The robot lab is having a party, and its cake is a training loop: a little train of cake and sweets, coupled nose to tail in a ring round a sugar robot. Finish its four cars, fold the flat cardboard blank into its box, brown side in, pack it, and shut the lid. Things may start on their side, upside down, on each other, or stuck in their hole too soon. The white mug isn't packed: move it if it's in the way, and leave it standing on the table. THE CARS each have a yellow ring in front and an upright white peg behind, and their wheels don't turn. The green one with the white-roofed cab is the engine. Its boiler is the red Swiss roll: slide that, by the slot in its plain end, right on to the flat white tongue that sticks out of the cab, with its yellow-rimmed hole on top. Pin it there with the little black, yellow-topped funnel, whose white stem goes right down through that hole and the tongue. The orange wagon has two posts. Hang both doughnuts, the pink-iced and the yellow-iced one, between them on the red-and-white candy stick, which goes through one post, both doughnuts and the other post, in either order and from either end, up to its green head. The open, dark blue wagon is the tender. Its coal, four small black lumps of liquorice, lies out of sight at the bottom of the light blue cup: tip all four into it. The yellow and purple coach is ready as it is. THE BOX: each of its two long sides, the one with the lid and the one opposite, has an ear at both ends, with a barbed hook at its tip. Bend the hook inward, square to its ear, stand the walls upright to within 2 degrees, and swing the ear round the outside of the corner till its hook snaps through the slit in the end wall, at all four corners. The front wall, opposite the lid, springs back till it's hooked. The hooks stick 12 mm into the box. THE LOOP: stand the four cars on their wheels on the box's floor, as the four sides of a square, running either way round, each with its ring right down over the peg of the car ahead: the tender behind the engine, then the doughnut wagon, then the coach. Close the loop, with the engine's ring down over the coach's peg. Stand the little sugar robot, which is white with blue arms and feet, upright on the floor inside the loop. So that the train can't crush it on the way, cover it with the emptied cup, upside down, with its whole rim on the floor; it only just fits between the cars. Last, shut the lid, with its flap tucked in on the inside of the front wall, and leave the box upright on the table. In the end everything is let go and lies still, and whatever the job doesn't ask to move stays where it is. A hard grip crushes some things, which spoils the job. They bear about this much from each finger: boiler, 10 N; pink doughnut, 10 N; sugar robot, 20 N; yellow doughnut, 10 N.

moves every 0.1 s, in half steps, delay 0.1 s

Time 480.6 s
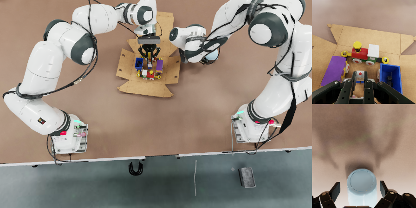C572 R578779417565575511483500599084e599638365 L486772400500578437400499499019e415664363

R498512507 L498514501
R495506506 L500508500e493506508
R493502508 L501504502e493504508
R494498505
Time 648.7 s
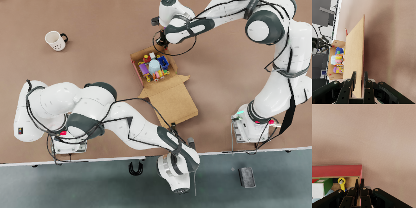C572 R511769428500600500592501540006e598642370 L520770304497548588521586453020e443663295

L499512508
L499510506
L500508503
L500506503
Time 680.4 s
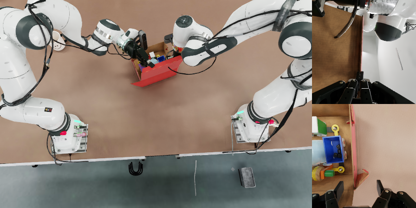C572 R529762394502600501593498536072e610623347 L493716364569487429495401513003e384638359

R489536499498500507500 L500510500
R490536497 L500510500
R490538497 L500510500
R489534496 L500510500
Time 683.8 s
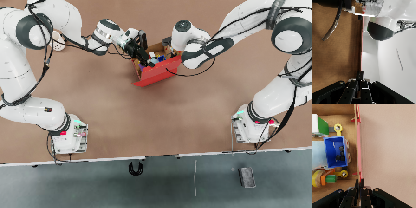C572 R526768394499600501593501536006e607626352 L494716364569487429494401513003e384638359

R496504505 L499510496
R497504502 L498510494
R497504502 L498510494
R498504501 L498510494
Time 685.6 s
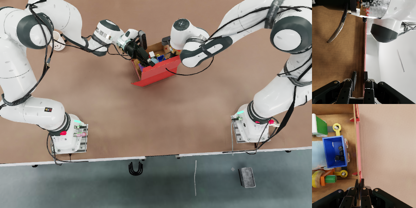C572 R525768395500600500593500536006e607627353 L494718366571488430495401511020e384639360

R499502498 L496490485
R499504498 L496490485
R499502498 L497490487
R499502498 L498492491
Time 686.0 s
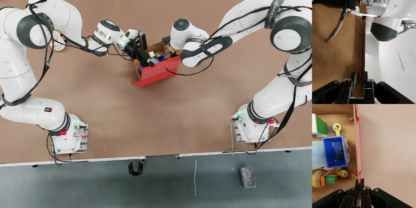C572 R525768395500600500593500536006e607627353 L494718365570488430494401511020e384639360

R499502498 L499492496
R498504497 L478494520
R499502498 L456494544
R498502497 L450496556
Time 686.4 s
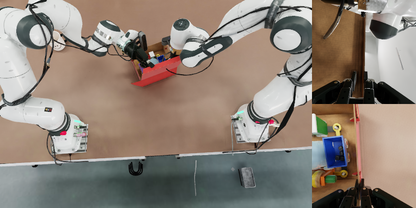C572 R525768395500600500593500536006e607627354 L493717363569487429494401512020e384639360

R499502496 L460464556500496503500
R499502496 L477434543
R499502496 L492404526501496507500
R499502496 L502384516501496512500
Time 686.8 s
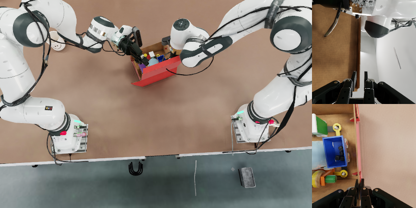C572 R525768395500600500593500536006e607627354 L486713369569485429492401513020e380637359

R499502496 L504366512500488520500
R499502496 L500356510496478528500
R499502496 L491380505494468538500
R499502496 L482408499492460545500
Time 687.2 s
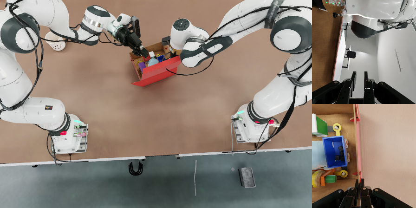C572 R525768395500600500593500536006e607627354 L486696371571490430499401514020e379628348

R499502496 L479444499492456549500
R499502496 L478466502492454549500
R499502496 L478480504491454547500
R499502496 L479484509490452546500
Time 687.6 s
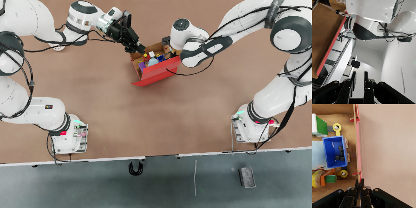C572 R525768395500600500593500536006e607627354 L483688369581505441520404519020e378618324

R499502496 L479486512492452545500
R499502496 L477486513490452543500
R499502496 L479486512492454542500
R499502496 L480488510492454542500
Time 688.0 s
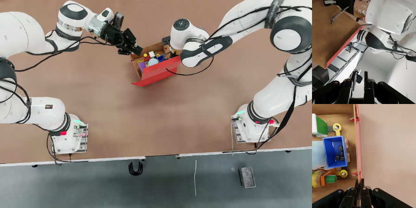C572 R525768395500600500593500536006e607627354 L480691369586524456539412528020e378615304

R499502496 L483490508493454541500
R499502496 L485492504493456541500
R499502496 L483496501493456541500
R499502496 L480498500492458542500
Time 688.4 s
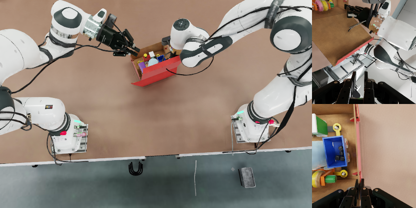C572 R525768395500600500593500536006e607627354 L477693369586542471551424540020e379617287

R499502496 L477502500493458543500
R499502496 L477502500495458542500
R499502496 L480504500493458541500
R499502496 L479504499495460539500
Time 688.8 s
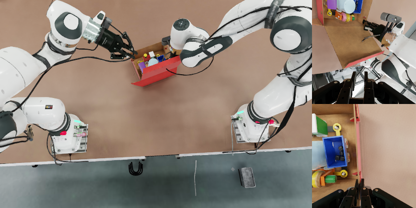C572 R525768395500600500593500536006e607627354 L474698369579559482559438552020e380621275

R499502496 L480506500495460539500e517544421
R499502496 L478508502495460539500e522542430
R499502496 L478512504495458539500
R499502496 L477512510496458541500
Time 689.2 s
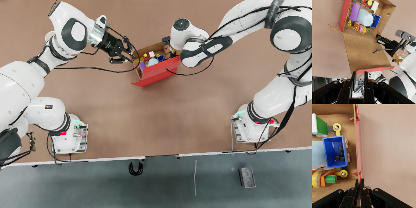C572 R525768395500600500593500536006e607627354 L470704367563577491561457566020e382625265

R499502496 L480512510498458540500
R499502496 L484512512498458540500
R499502496 L489514511498460537500
R499502496 L491516512498460537500
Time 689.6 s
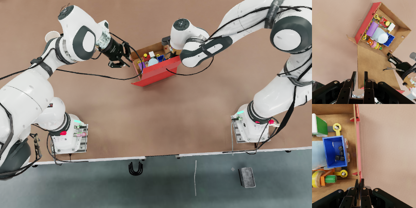C572 R525768395500600500593500536006e607627354 L465713366544590497557475579020e387630260

R499502496 L491524512497460538500
R499502496 L492530509497460538500
R499502496 L493540508497464535500
R499502496 L498548507497466535500
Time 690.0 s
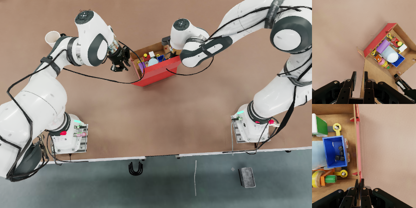C572 R525768395500600500593500536006e607627354 L461723366522597500546490588020e394632260

R499502496 L503536508498472527500
R499502496 L509540508499476518500
R499502496 L515544509500480513500
R499502496 L516554508500482510500e532498531
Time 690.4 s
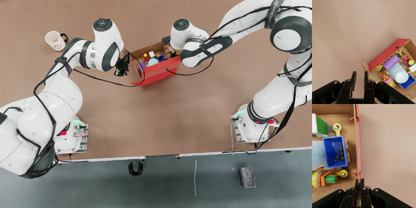C572 R525768395500600500593500536006e607627354 L457734365506600499535499594020e402635262

R499502496 L521536511502488506500e519494528
R499502496 L527540509503490500500
R499502496 L530540510502492496500
R499502496 L532544508501492494500
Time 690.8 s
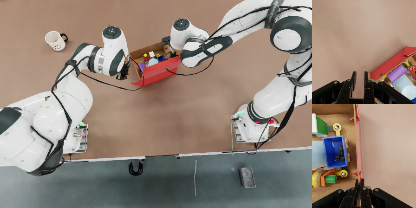C572 R525768395500600500593500536006e607627354 L455745366497600499531502595020e408636264

R499502496 L533530507500494490500
R499502496 L536522507499494488500
R499502496 L541516507500492487500
R499502496 L541514507500494487500
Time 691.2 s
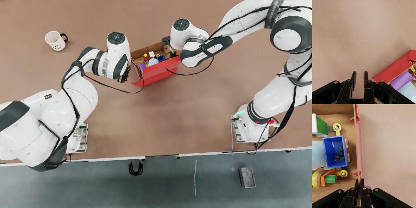C572 R525768395500600500593500536006e607627354 L454752366494600499530503595020e410636268

R499502496 L541512504502494486500
R499502496 L539506505502494486500
R499502496 L539502505502494486500
R499502496 L539502508502494486500
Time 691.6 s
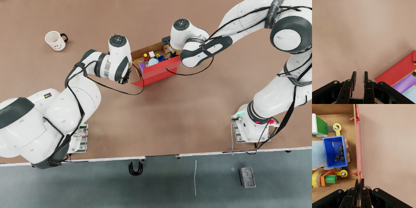C572 R525768395500600500593500536006e607627354 L454757366494600499530503595020e413636270

R499502496 L539502508502494486500
R499502496 L539502508501494484500
R499502496 L541494507501494484500
R499502496 L541488507501496484500
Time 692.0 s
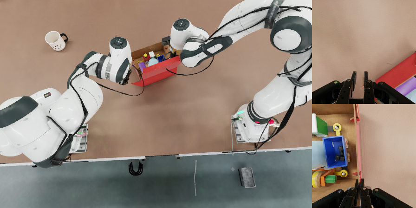C572 R525768395500600500593500536006e607627354 L454760366493600499529503596020e414636271

R499502496 L541484507501496484500
R499502496 L541482507502496486500
R499502496 L541482507502496486500
R499502496 L541482507502496486500
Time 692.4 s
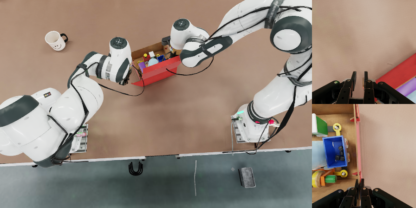C572 R525768395500600500593500536006e607627354 L454761366494600499529503596020e414636271

R499502496 L535482503500498487500
R499502496 L527486502500500490500
R499502496 L517488499
R499502496 L507492499
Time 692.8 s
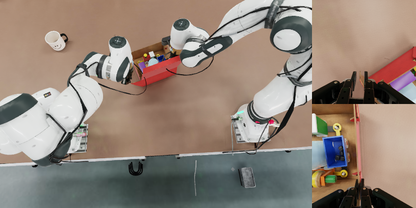C572 R525768395500600500593500536006e607627354 L459759367499600499527501596020e413635272

R499502496 L502496499
R499502496
R499502496 L498500497
R499502496 L498500497
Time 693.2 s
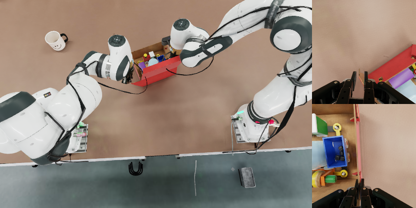C572 R525768395500600500593500536006e607627354 L459759367501600499527501596020e413635273

R499502496 L496500498
R499502496 L494502499
R499502496 L493502501
R499502496 L493502501
